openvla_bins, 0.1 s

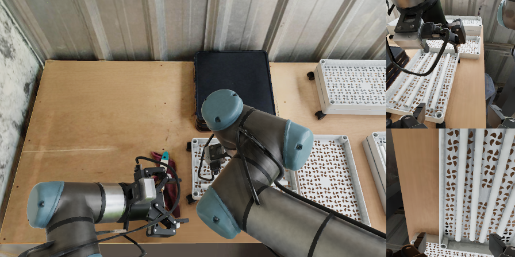R 171 116 790, 40 49 78, -5 -83 55, 88. L -24 168 716, 73 14 67, 20 89 -41, 88. Camera 878, 2 -46 -89

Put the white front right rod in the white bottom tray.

128 127 127 128 128 128 254 128 128 127 128 128 128 255
